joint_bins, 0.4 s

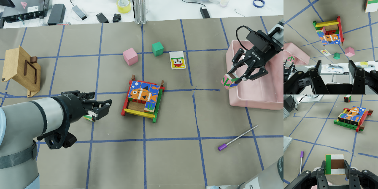R joints 64 -68 87 -73 -69 -138, 517 -368 182, -36 56 -75, 92 32 -20, 45. L joints -91 -63 -136 -37 66 198, 394 125 293, 50 -42 -76, 49 86 -15, 65. Camera 177 -20 801, 41 3 -91, -2 -100 -4

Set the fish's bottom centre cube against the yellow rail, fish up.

148 133 139 154 161 209 17 128 128 128 128 128 128 189
